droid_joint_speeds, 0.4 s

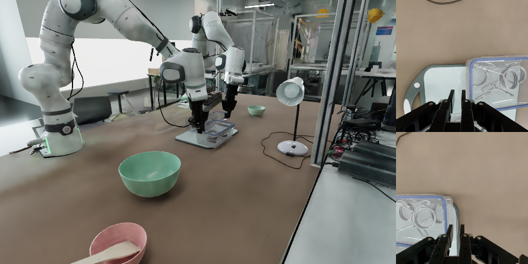R joints 33 24 0 -114 17 143 20, 518 -159 103, -1 20 -98, 1 -98 -20, 17. L joints -40 29 1 -107 -15 141 -27, 513 96 106, -1 -20 -98, 1 -98 20, 15. Camera 1078 -961 465, -55 76 -36, 81 58 -1

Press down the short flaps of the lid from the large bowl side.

[-0.01, 0.05, 0.01, 0.00, 0.01, 0.05, -0.01, 0.81, 0.00, 0.05, 0.00, 0.01, -0.01, 0.04, 0.01, 0.82]
